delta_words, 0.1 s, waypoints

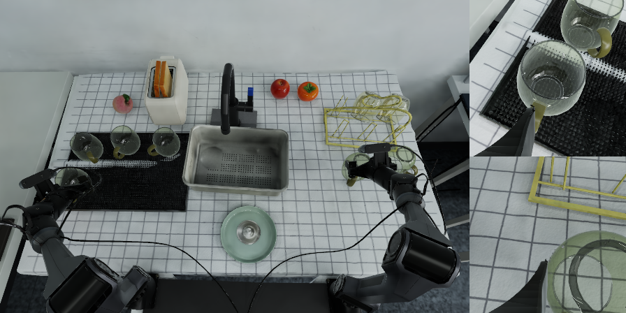R 401 852 374, -6 76 65, 99 -1 11, 83. L -513 784 272, -22 75 63, 90 -8 42, 100. Camera 937, -2 91 42, 100 2 0

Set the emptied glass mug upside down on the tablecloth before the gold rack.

R right 6 down 7 near 3 tipnear 1 cw 1 close 41 L left 24 down 11 near 1 tipnear 1 tipleft 4 open 1
